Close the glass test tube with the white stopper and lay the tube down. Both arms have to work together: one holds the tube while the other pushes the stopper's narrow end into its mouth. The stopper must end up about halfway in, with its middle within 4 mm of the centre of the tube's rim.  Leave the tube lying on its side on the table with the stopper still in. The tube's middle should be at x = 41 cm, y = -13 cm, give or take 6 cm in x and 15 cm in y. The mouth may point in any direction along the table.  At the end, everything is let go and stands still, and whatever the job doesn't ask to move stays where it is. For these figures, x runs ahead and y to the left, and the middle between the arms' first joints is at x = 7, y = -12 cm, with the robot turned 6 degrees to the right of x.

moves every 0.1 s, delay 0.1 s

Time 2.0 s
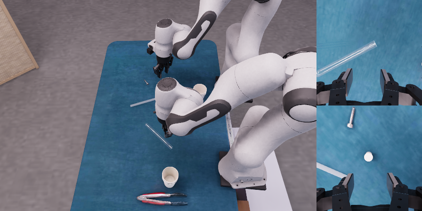C556 R506770487499600499568501573046e594631486 L507762390501600499520499402040e595631354

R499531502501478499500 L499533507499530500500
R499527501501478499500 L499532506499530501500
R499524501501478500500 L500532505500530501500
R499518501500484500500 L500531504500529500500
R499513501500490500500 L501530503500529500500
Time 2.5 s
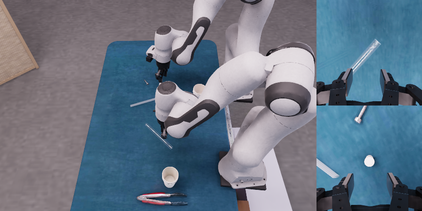C556 R506779487500600500546500589046e585632485 L507771394500600499484500401040e585630357

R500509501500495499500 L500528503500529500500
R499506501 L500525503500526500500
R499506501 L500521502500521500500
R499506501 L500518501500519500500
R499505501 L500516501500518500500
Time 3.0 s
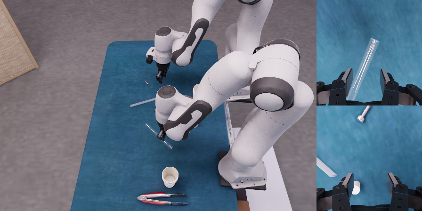C556 R506780487500600500541500591046e583633485 L507778395500600499454499411040e577631362

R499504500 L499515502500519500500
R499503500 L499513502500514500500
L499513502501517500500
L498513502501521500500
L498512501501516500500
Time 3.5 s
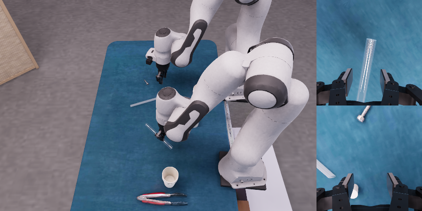C556 R505782487501600500540499592046e581633484 L507781395500600499436499423040e574631364

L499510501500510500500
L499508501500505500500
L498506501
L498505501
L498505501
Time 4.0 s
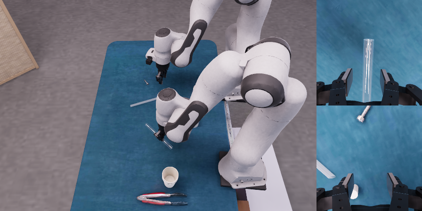C556 R505782487501600500540499592046e581633484 L507782396500600499428500431040e572632365

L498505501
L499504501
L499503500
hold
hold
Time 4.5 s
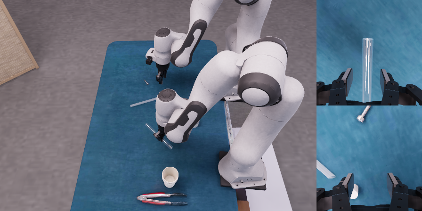C556 R505782487501600500540499592046e581633484 L507784396500600499427499431040e571632366

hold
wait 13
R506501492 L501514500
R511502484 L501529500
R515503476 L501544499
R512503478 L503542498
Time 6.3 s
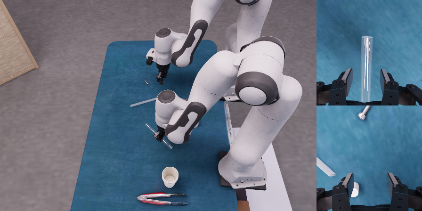C556 R507782486501600500539500592046e581633484 L506786396499600501428500431040e569633368

R514503473 L503533499
R515504472 L500521500
R515503473 L497511502e483506500
R511508480 L496505502e487504494
R506513488 L496504501
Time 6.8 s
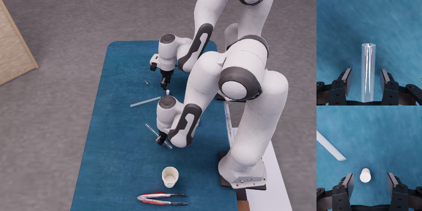C556 R512783477501600500539500592046e583632483 L508795395500600500427500432040e560636374

R502511494 L496504500
R500515497 L498504501
R499517497 L500504503
R499518497 L500504502
R499519497 L500502501e494501494
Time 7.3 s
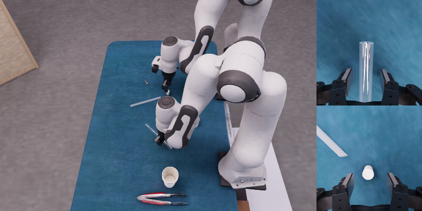C556 R513786476500600500540500592046e581633482 L507795396500600500427500431040e558637372

R499519496 Le495501492
R498518496 L499500498
R498518496 L499499498
R497515497
R497512497
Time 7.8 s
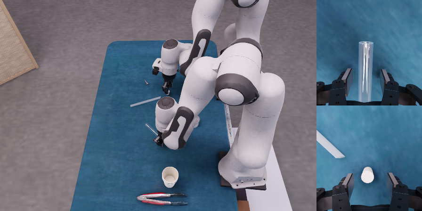C556 R514790476500600500541500591046e577634481 L506796395500600500428500431040e557637370

R496509497
R495507497
R495506497
R495506497
R495506497
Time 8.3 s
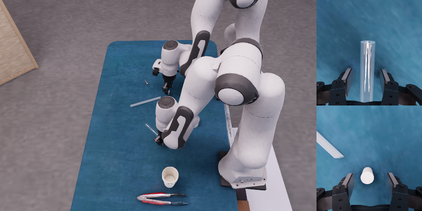C556 R514791476500600500541500591046e575635480 L507796396500600500427500431040e557637370

R496505498
R497504500
R498502500
hold
hold
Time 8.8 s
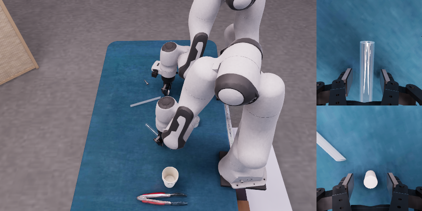C556 R513793475501600500540499592046e572636479 L507796396500600500427500431040e557637370

R501498500
R501498500
R501498500
R501498500
R501498500
R501498500
R501498500
R501498500
R501498500
R501498500
R502498500
R502499501
R503499501
R503500501
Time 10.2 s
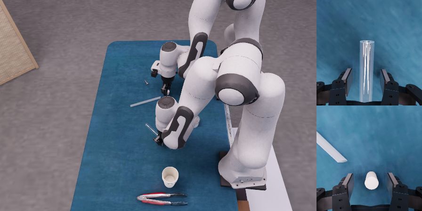C556 R512792475500600500540500592046e572636479 L507796396500600500427500431040e557637370

R503500501
R502500501
hold
hold
hold
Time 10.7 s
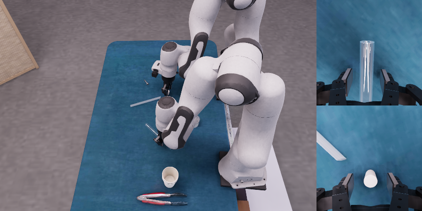C556 R513792475500600500540500592046e573635479 L507796396500600500427500431040e557637370

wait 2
R500500500500500500460 L500500500500500500460
R500500500500500500460 L500500500500500500460
R500500500500500500460 L500500500500500500463
R500500500500500500466 L500500500500500500472
R500500500500500500475 L500500500500500500481
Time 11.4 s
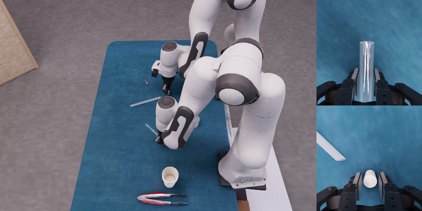C556 R513792475500600500540500591021e573635479 L507795396500600500427500431019e557637370

R500500500500500500482 L500500500500500500481
R500500500500500500482 L500500500500500500481
R500500500500500500482
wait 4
R500491500 L500493500
R500482500 L500485500
R499470498496500502490 L500475499499492499490
R498460496493500504490 L500467498499484498490
R498455492490500505490 L499463498498478497490
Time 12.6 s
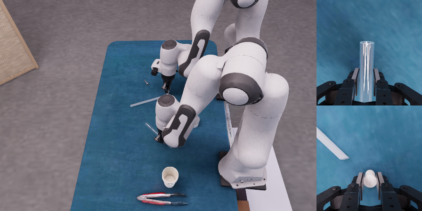C556 R512788474500600498541501591018e578634481 L507792396501600499429499429018e561635369

R498454487488500505490 L498462500498476497490
R498457482488500505490 L495463502498475496490
R497460476487499505490 L493465504498474495490
R496464472487499505490 L490468506499474494490
R495467470487499505490 L487470507499473494490
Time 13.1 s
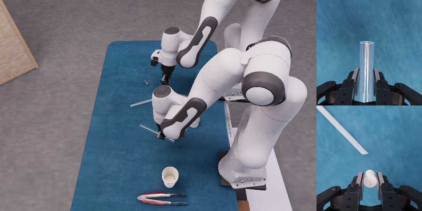C556 R509773470493599485541517590018e595631485 L506780395506600495453498412018e574632366

R494470469487499505490 L485473508499473493490
R493472468487499505490 L483476509500473492490
R492474468487499505490 L482479510500474492490
R491475467487499505490 L480481510501474491490
R489475467487499505490 L479485511502474491490
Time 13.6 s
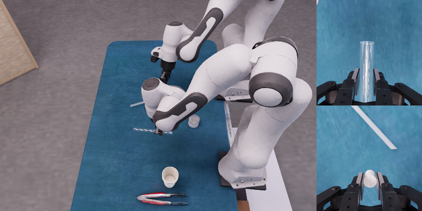C556 R506762459486594470539533586018e604631490 L502769396514599496484498401018e577631364

R488475468486499505490 L478488511502473490490
R486474468486499505490 L477492512503473490490
R486475469487500505490 L476495512503473489490
R486476469487500505490 L476497512504473489490
R485477470487499505490 L476498512505474489490
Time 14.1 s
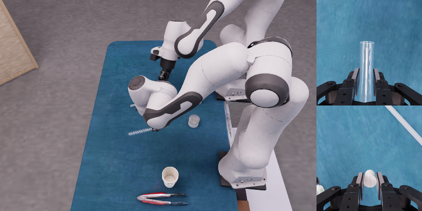C556 R503754448479587455536549580018e607632494 L497763398523597502517498401018e574632365

R485478470487499505490 L476499512505474489490
R484480471487500505490 L477499512506474489490
R484482471488500505490e487499501 L478499511506474490490
R483484471488500506490e484499498 L479500511507474490490
R483488472489500506490 L480500511508474490490
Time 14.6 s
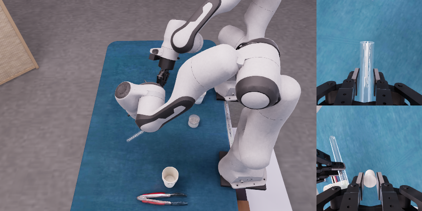C556 R500746438474577441532564570018e605632498 L491761400530594515547499412018e567633365

R482492472489500505490 L481499510508473491490
R481498473489500505490 L482500510509474491490
R481503475490499504490 L484500509509476492490
R483506481493499503490 L486500508507481494490
R483509485495499503490 L487500507507483494490
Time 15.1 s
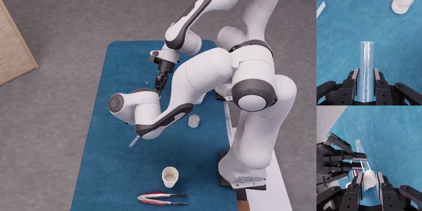C556 R497742429469564430526577558018e601632498 L488761402531590532572500431018e564634364

R484510487495500502490 L488500507507485495490
R485510487495500502490 L489500507507485496490
R486510489496500502490 L490501506507487496490
R486510490 L491501505507486496490
R487510490 L493502505508485496490
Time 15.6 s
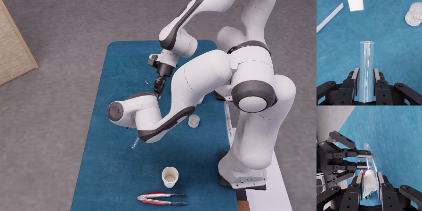C556 R495744425467557425524582552018e596632494 L485760403528586542583499445018e563634363

R487511489 L494503504508483496490
R488509491 L495503503506487498490
R489508493 L495503501504491499490
R490507495 L494503502503495500490
R491506496 L494502502502496501490
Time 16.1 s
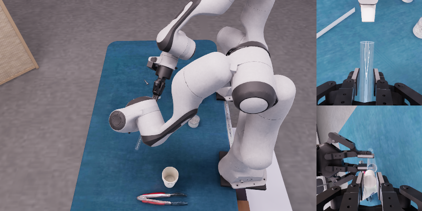C556 R494745423467557425523582552018e594631491 L485760404526583550590498457018e563634362

R491506497 L494502502502497501490
R493505497 L494502502502497501490
R495504498 L495502501
R497503499 L497503500
L498503500
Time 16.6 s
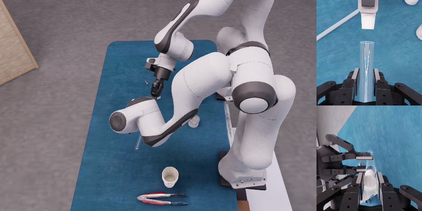C556 R492747422467557425523582552018e591631489 L484760404524582552591499460018e563634362

L499503500
L499502501
R501498500
R502498500
R502498500
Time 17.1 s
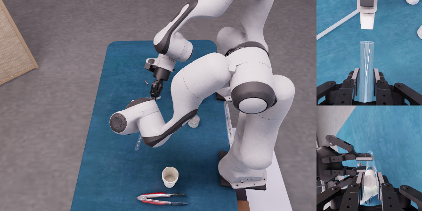C556 R491747422467558425523582553018e590631488 L484761404524582552592499460018e562634362

R502498500
R502498500
R502498500
R502498500
R502498500
R502498500
R502499500
R502500501
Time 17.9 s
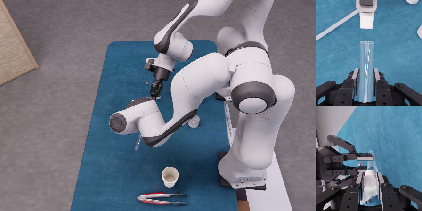C556 R491747422467557425523582552018e591631489 L484760404524582552591500459018e562634362

R502501501
R502501501
R502501501
hold
hold
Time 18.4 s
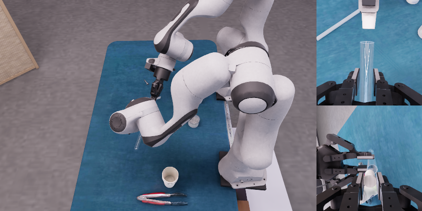C556 R492747422467557425523582552018e591631489 L484760404524582552591500459018e562634362

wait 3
R498503499
R497505498
R496508496
R495510495
R495511495
R495511494
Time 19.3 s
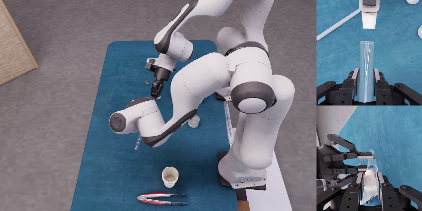C556 R492747422466556425523583551018e591631489 L484760404524582552591500459018e562634362

R494510493
R494508493
R493507493
R493506494
R492505495
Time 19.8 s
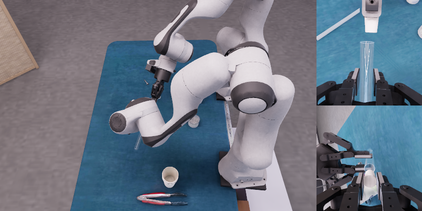C556 R492749421466557425523582552018e590631487 L484760404524582552591500459018e562634362

R492505495
R492505495
R493505495
R495504497
R497503498
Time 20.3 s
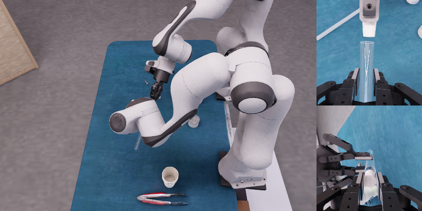C556 R491749420467557425523582552018e588632486 L484760404524582552591500459018e562634362

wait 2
R501498501
R501497501
R501497501
R501497501
R501497501
R501497501
R501497501
R501498501
R501498501
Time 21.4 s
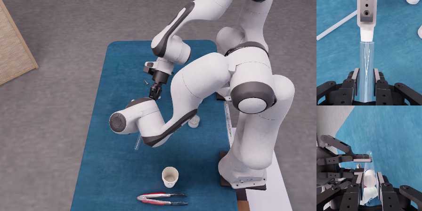C556 R490750420467557425523582552018e587632484 L484760404524582552591500460018e562634362

R502499501
R502500501
R502501502
R502502502
R502502502
R502502502
R502502502
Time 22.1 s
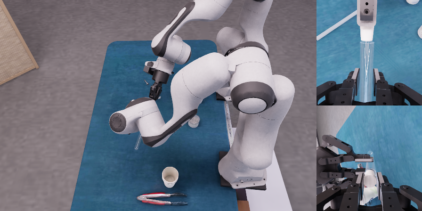C556 R490750420467557425523582552018e587632485 L484760404524582552591499459018e562634362

R502501501
R501501501
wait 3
R499499499
R498499499
R498500498
R498500498
R498501497
R497502496
R497502495
R497503495
R496504493
R495505492
R495507490
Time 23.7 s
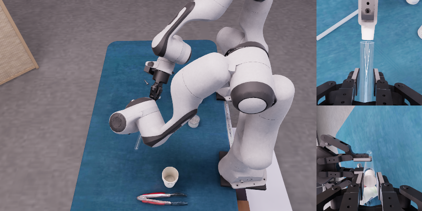C556 R490750420467557425524582552018e588632485 L484760404524582552591499459018e562634362

R494508488
R494509488
R493510487
R491511486
R490511486
